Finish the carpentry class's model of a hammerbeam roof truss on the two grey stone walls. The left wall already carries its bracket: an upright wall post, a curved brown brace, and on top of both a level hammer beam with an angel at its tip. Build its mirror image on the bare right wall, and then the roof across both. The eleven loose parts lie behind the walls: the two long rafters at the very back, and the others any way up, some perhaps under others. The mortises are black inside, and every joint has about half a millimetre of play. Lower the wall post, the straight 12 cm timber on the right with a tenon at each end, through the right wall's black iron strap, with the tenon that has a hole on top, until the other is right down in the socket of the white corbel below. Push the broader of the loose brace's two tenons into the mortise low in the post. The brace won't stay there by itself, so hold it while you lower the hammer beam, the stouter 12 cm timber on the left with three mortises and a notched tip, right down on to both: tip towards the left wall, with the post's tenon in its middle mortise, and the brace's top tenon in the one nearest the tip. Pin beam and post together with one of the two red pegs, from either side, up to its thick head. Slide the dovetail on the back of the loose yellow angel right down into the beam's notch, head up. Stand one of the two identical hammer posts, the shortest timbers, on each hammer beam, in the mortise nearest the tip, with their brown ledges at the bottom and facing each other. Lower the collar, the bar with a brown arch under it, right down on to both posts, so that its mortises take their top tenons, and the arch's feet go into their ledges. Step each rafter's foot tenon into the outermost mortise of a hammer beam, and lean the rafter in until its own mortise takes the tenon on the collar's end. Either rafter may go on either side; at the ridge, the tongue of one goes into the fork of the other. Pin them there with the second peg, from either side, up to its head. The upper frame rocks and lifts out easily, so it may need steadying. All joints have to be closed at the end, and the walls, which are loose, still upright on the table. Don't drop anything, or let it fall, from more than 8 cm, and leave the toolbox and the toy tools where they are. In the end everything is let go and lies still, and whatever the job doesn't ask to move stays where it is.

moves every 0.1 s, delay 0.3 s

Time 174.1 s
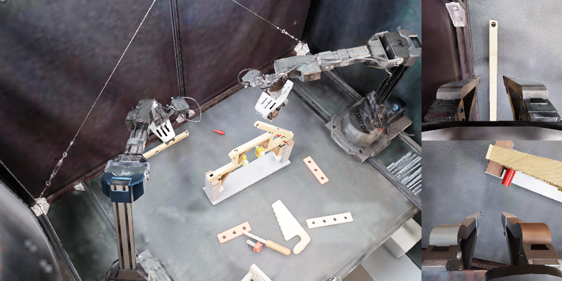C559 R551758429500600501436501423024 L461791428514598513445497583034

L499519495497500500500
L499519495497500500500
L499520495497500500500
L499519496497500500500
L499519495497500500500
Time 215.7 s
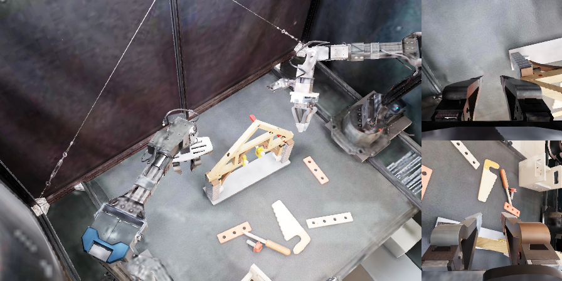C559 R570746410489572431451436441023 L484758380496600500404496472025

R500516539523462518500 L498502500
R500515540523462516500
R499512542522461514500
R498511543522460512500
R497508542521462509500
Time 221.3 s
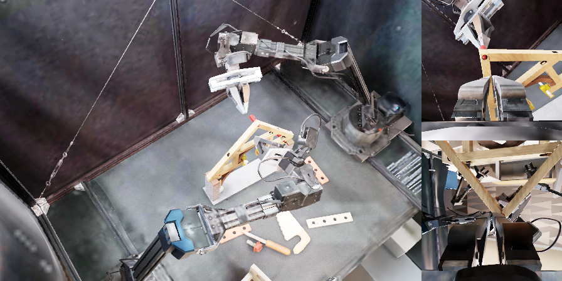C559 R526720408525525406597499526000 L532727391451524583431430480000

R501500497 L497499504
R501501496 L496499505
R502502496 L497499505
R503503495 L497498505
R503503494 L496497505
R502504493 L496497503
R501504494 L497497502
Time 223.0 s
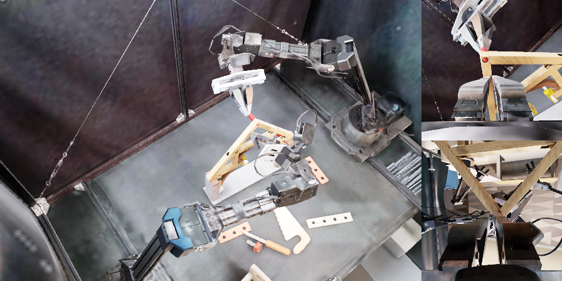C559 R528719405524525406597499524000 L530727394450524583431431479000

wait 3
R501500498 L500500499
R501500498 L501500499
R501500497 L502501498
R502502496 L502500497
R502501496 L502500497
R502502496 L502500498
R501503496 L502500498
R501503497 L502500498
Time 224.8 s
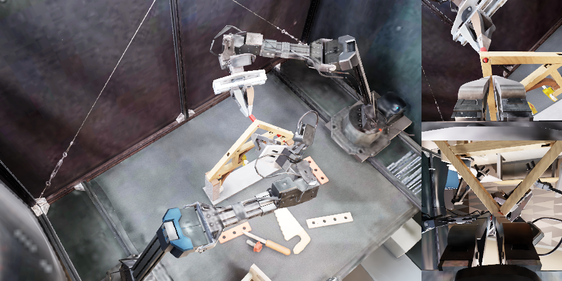C559 R528719404523525406597499524000 L531727394451524583431430480000

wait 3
R499500501
hold
R498500502 L500501500
R498499503 L500501500
R496499506 L502501497
R494500508 L503500494
R492502513 L506501490
R489505516 L509502488
R489506516 L509502488
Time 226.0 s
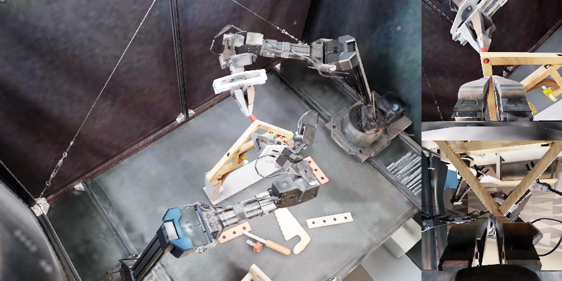C559 R528718405524526406597501525000 L531727394450524583431431479000

R490506515 L508501489
R491505514 L507501490
R491505514 L507501490
R490505514 L507502489
R491505514 L507502490
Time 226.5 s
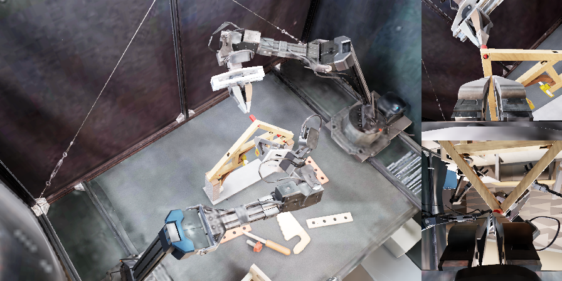C559 R527718407525526407597501526000 L532726390450524583431430479000

R493505511 L506502492
R494506510 L504502495
R493506509 L503502496
R494505508 L503502497
R494506508 L503502497
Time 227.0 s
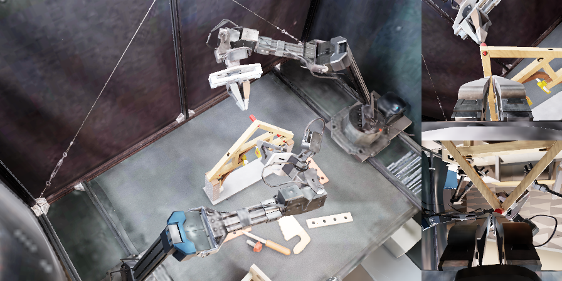C559 R526718409525526407597501526000 L534726388450524583431430479000

R495506508 L503502497
R496504506 L502501497
R498501504 L502501498
R499501501 L501500498
hold
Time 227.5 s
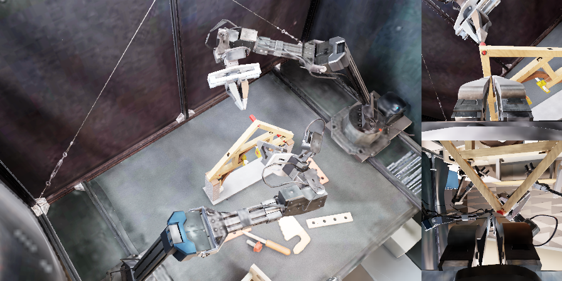C559 R525719411524525406597500525000 L534727388450524583431430479000

hold
hold
R502504501505502497528 L493496496497498499528
R505508501509504494528 L486493492494496498528
R511514503516507490519 L474490489487493495520
R518514504521508489500 L465488488482492492500
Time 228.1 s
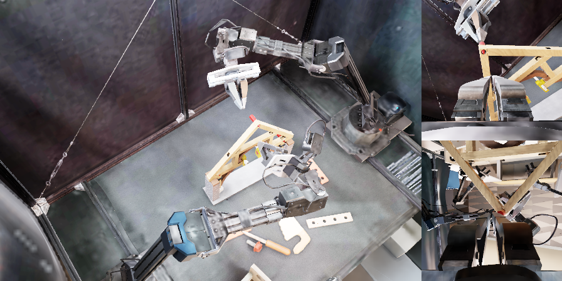C559 R524719411524525406597499524004 L534727387450525583431430479004

R524517510528512487500 L455496492474491489500
R527521515532514486500 L448504496468491487500
R530524524536517487500 L449513500465494482500
R532525531539518488500 L452520500464496478500
R532521539540519491500 L455522501466497473500
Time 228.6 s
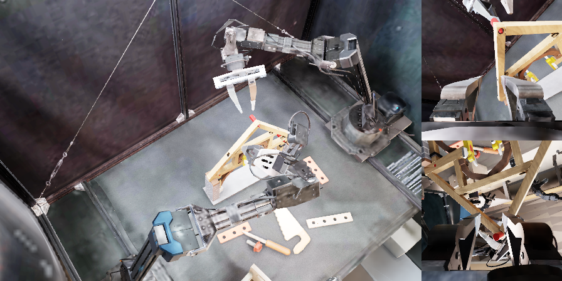C559 R529728415519547414597475508026 L524726381446550568427433491027

R532517546541519493500 L457521501469496469500
R529510549539519497500 L458515502475495469500
R526505550537518500500 L458511502480494470500
R523499547533516502500 L460507498484496477500
R520495544530514503500 L460505495486497482500
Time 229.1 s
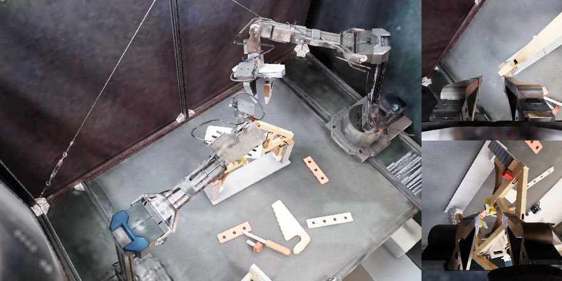C559 R542737431510586450586467461026 L504733381471591529407466513027

R516493539525512503500 L465507492488500490500
R513491534522510504500 L468508489489502494500
R508494521514506503500 L481507492492503497500
R505498509507502501500 L491504495496501498500
R503501502 L498504497
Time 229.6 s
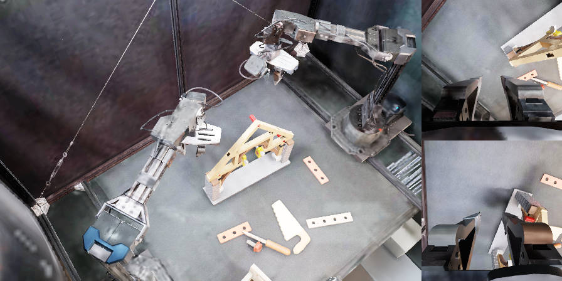C559 R550736450500600491573494432026 L487735381496600506401496511027

R502501500 L499503498
R502501499 L499504499
L499503499
L499503500
L499502500
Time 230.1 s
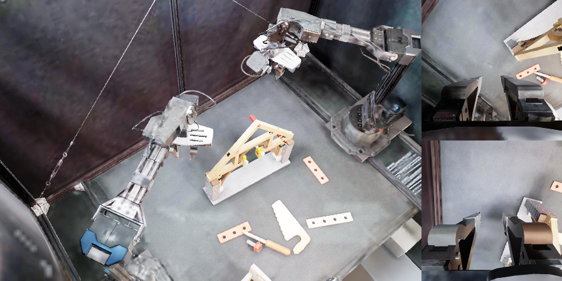C559 R551735454498600499570501428026 L483735379498600502401498512027

hold
hold
hold
hold
hold
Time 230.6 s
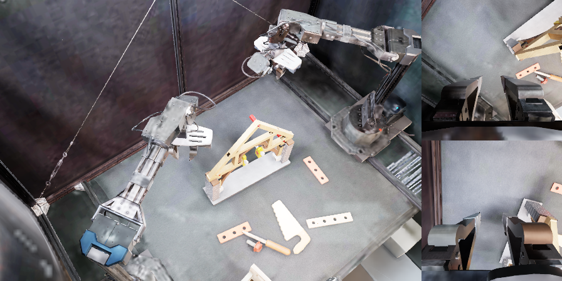C559 R551735454498600500570501429026 L483736379499600501401499513027

hold
hold
hold
hold
hold
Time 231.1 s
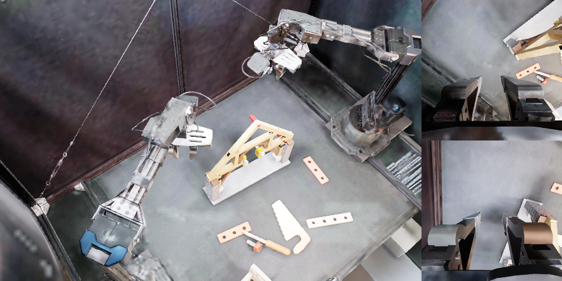C559 R551735454498600500570501429026 L483736379499600501401499513027

hold
hold
hold
hold
hold
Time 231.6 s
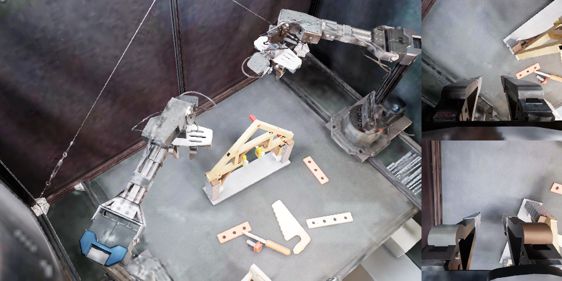C559 R551735454498600500570501429026 L483736379499600501401499513027

done
